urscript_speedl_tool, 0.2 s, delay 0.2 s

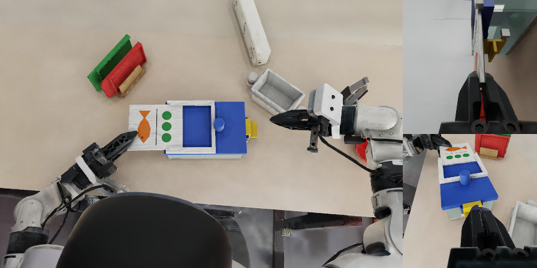R 138 570 207, -88 45 18, 20 0 98, 0. L -133 614 190, 76 2 65, -2 100 0, 4. Camera 682, 0 95 30, 100 0 0

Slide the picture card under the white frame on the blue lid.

speedl(in_tool([0.000, 0.000, 0.000, 0.00, 0.00, 0.00]), a=5) # right
rq_move(255) # right
speedl(in_tool([0.039, 0.003, 0.049, 0.05, 0.04, 0.00]), a=5) # left
rq_move(255) # left
